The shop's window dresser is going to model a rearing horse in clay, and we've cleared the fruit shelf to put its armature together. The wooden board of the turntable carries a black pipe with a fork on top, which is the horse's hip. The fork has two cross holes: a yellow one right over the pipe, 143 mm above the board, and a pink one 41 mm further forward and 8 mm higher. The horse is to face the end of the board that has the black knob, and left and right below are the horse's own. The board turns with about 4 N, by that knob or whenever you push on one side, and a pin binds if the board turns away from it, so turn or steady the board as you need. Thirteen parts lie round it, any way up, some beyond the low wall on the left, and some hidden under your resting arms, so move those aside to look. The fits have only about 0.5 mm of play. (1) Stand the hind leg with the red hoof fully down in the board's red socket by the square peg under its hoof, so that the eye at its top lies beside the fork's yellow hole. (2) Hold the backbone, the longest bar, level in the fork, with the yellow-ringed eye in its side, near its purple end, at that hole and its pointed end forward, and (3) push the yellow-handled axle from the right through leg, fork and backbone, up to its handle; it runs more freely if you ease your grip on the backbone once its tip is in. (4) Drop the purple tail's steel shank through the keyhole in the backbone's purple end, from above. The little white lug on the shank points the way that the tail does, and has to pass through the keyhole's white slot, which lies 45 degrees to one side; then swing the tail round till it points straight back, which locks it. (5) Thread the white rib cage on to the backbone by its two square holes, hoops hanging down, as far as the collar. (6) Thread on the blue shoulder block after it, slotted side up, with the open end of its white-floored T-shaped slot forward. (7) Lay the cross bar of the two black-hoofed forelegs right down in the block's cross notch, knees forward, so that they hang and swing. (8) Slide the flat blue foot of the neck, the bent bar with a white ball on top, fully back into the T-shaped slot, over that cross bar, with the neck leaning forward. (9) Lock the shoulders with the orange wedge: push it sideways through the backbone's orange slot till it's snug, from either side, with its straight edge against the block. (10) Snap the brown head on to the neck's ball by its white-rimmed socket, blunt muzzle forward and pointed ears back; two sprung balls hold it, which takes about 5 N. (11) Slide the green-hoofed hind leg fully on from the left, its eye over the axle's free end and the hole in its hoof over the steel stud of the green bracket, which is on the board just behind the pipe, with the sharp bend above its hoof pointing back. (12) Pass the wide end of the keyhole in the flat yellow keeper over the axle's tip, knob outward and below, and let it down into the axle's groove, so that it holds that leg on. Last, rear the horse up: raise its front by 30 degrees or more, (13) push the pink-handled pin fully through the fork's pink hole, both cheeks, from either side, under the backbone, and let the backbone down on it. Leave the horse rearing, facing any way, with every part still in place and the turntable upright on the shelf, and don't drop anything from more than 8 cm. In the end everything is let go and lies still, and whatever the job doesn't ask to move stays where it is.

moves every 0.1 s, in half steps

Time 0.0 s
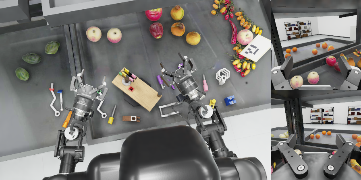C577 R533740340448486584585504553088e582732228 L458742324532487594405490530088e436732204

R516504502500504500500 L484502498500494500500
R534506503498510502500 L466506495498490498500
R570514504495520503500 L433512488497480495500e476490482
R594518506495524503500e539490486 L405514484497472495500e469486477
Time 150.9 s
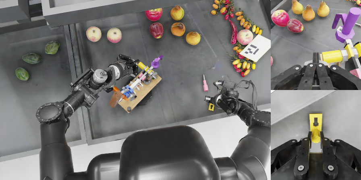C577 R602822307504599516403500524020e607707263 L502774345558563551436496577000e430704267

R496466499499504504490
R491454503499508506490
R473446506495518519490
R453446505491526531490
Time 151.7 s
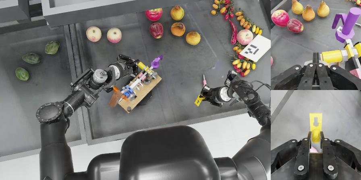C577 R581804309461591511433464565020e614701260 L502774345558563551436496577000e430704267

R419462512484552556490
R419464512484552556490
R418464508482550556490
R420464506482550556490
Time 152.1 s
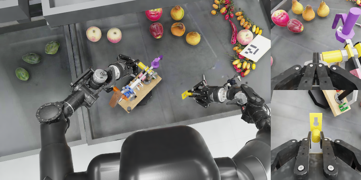C577 R563795312432570522482455587020e613706256 L502774345558563551436496577000e430704267

R418462508483552558490
R416464506481552558490
R414464505481550558490
R416462506483550558490
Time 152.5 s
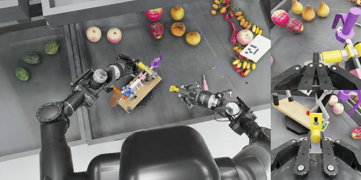C577 R545786315420541544534470589020e610715248 L502774345558563551436496577000e430704267

R418464508484550556490
R420468508482546552490
R434474510486534540490
R446480512491526531490
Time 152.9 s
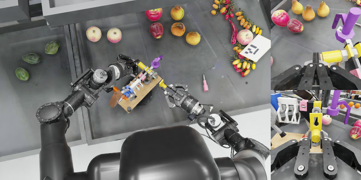C577 R531780318426520564564495576020e602723240 L502774345558563551436496577000e430704267

R468490513496516516490
R478496509497506508490
R495498507
R499498504
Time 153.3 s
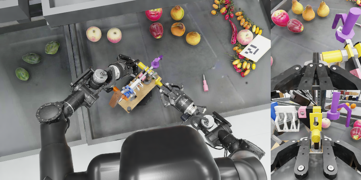C577 R527778319428517567568500573020e599725239 L502774345558563551436496577000e430704267

hold
hold
R502502502
R502502500500500502490
R497500504499500504490
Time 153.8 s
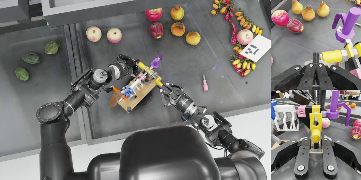C577 R527779319428517567568501573020e598725239 L502774345558563551436496577000e430704267

R493500507499500506490
R488500510
R486500514
R484498514
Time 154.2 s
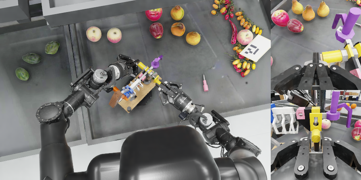C577 R525779322428516567568503573020e596726241 L502774345558563551436496577000e430704267

R484500514
R489500508
R493500505
R498502502
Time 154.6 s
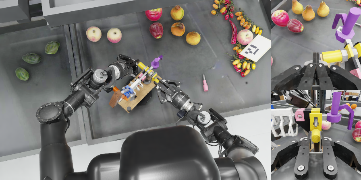C577 R523779323428516567568503573020e594727243 L502774345558563551436496577000e430704267

hold
hold
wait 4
R498500502
R495500505
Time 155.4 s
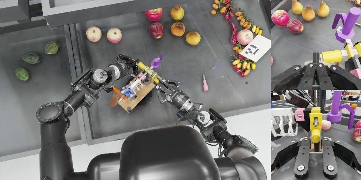C577 R522779324427516567568503573020e594727243 L502774345558563551436496577000e430704267

R493498507498500502490
R491498509
R491500507496500499490
R493500507
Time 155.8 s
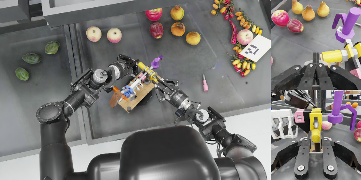C577 R521779325427517567568505573020e593727244 L502774345558563551436496577000e430704267

R497500504
hold
R502508500
R502510500
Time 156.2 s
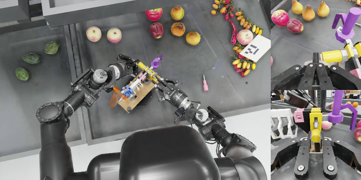C577 R521780325427517567568505573020e592727244 L502774345558563551436496577000e430704267

R502512500
R502514500
R502512500
R500508500
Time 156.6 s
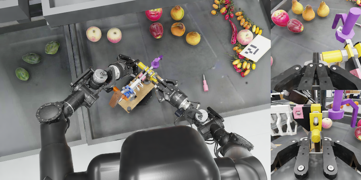C577 R521782325427517566568505573020e590727245 L502774345558563551436496577000e430704267

R502504500
hold
hold
hold
R502502500500500500514
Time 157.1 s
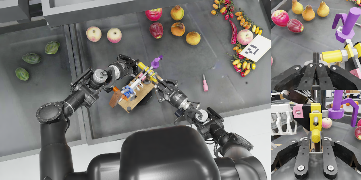C577 R521782325427517566568505573021e590728245 L502774345558563551436496577000e430704267

R500502500500500500510
R500502502500500500507
hold
hold
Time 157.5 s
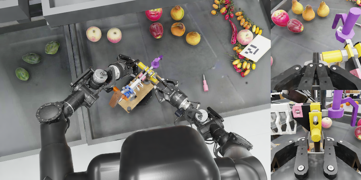C577 R521782325427517566568505573029e590727245 L502774345558563551436496577000e430704267

hold
R505498495
R512496490
R527498480501498496500
R538500473501498492500
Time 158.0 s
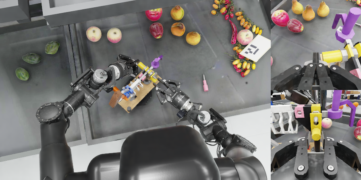C577 R524781323427517566567503574029e594726243 L502774345558563551436496577000e430704267

R551510471509490479500
R557516472515482468500
R567522484524474451505
R570530490529466440505
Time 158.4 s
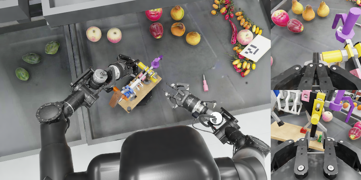C577 R536785317424530557552475582032e604721243 L502774345558563551436496577000e430704267

R573532499532464436500
R573532501532464434500
R571532500532464432500
R571530500534464432500
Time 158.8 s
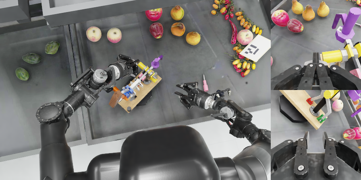C577 R550793317431555547507440580033e612713247 L502774345558563551436496577000e430704267

R571530500534462434500
R571530498532462434500
R571530500532464434500
R569530500534464436500
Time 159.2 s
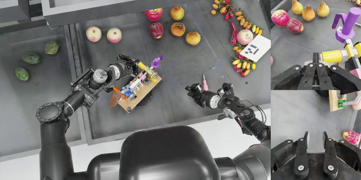C577 R566800317450573546454432558033e617706249 L502774345558563551436496577000e430704267

R569530498534462434500
R569530496532462434500
R567530496530464436500
R569532496532464434500
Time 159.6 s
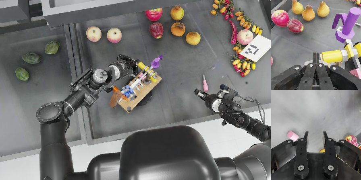C577 R581806317475580555413456524033e617705250 L502774345558563551436496577000e430704267

R565534500532464436500
R559536499529466440500
R548536505522474451500
R537534508516480464500
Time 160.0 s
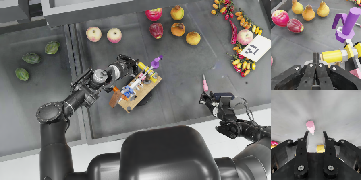C577 R592813317492574566400492497033e613709251 L502774345558563551436496577000e430704267

R520526513511488479500e474530496
R512520512506494489500e478524497
R503512505
R502504500
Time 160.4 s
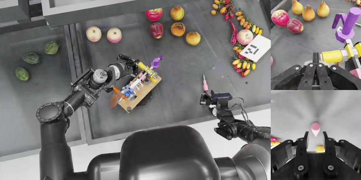C577 R594816319495572569400500493033e610713251 L502774345558563551436496577000e430704267

hold
hold
R501506506
R500510510
R499518518
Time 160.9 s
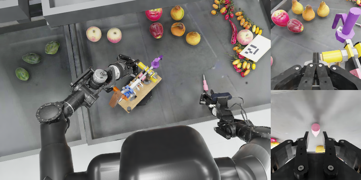C577 R594818321495572569400500492033e607715252 L502774345558563551436496577000e430704267

R500526524
R500526526
R500522524
R499514518
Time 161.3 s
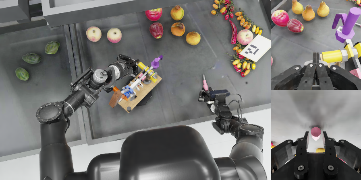C577 R594823325495572569400500492033e600719254 L502774345558563551436496577000e430704267

R500508510
R501504504498502500467
R502502502498502500467
R500500502500500500479
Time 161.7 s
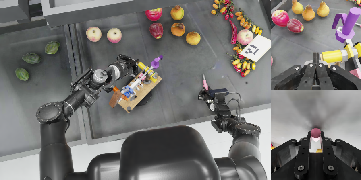C577 R594824326495573569400500493022e598720254 L502774345558563551436496577000e430704267

R500500500500500500479
R500500500500500500479
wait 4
R500492498 L495500505
R501484496 L491500509
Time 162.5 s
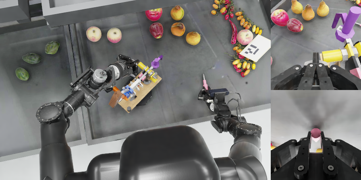C577 R594822326495572569400500493022e600719254 L501774345558564551436497577000e430704267

R498468490500498502490 L470494514
R492456483 L451488517504498503500
R476440474497490508490 L418478508509498505522
R454432467494482513490 L402470491512500504522
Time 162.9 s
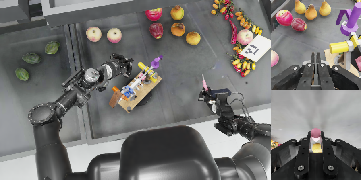C577 R590812322489573567401496488022e611710253 L492771345559562552438494578012e422702264

R435424460495474519490 L387476461512496504516
R415422457494468523490 L386480434512496504500
R406422454492464525490 L400488408510494501500
R403420457492464525490 L413492394510492501500
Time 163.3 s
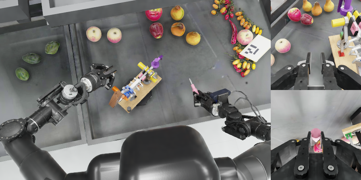C577 R572797313461572558409478466022e621698252 L473767330557558558436487576021e403697249

R403422461494466525490 L435496377507490497500
R398424465494466525490 L449492371503488492500e442480388
R393428470494466523490 L482498378500488488500e462492405
R390428477495468521490 L506502390496488485500
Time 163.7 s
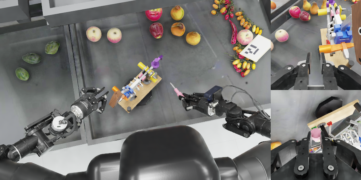C577 R550782305437565541425460447022e623692254 L467765305557553563430490571021e393694231

R391436488495472519490 L533512414494492483500
R391442500497476520490 L546520438494494485500
R408458508498482514490 L543520468498496490500
R427470515499488510490 L536516487499498492500
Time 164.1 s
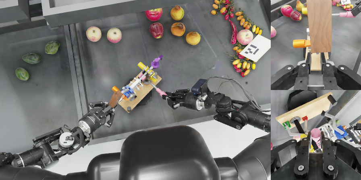C577 R530772305424559529439451438022e619693260 L476768293560549563428500569021e393699226

R457484518501494506490 L514510502
R476492515 L499504504
R491500507 L491500505
R496500501 L493500505
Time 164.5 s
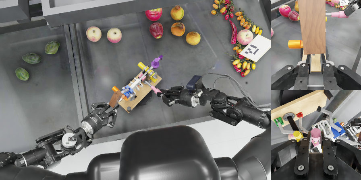C577 R525770307422557527441450437022e616695263 L478769293561548563428501569021e395701226

L493500507
L491500507
L493500505
L495500503
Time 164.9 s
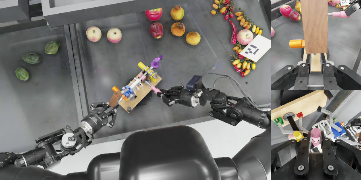C577 R525771307422557527441450437022e616695263 L477769293560548564427501568021e395701226

hold
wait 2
L501502504
L507506509
L516510515
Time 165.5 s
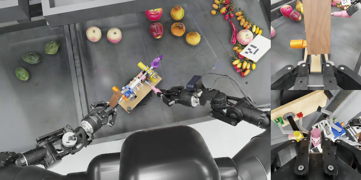C577 R525771307422557527441450437022e616695263 L478770295560548564427500568021e395702227

L520514517
L519514519
L520514517
L516510513
